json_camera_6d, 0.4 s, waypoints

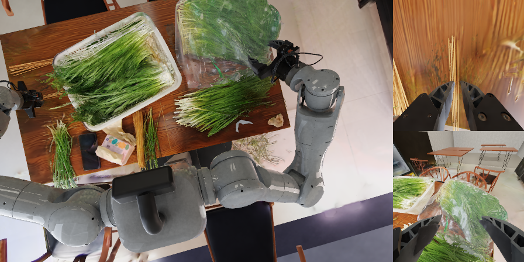R 217 -266 758, -48 -65 59, 81 -58 1, 79. L -691 -140 1000, -4 -15 99, 22 96 15, 12. Camera 1019, 0 -2 -100
{"right": {"position": [0.217, -0.266, 0.758], "rotation": [-0.339, -0.485, -0.806, 0.811, -0.584, 0.010], "gripper": 0.079}, "left": {"position": [-0.691, -0.140, 1.000], "rotation": [0.976, -0.219, 0.006, 0.216, 0.965, 0.150], "gripper": 0.012}}

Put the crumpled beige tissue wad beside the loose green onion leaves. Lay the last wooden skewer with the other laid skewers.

{"right": {"position": [0.258, -0.210, 0.792], "rotation": [-0.636, -0.431, -0.640, 0.553, -0.833, 0.011], "gripper": 0.079}, "left": {"position": [-0.690, -0.142, 0.897], "rotation": [0.977, -0.213, 0.012, 0.208, 0.967, 0.148], "gripper": 0.012}}
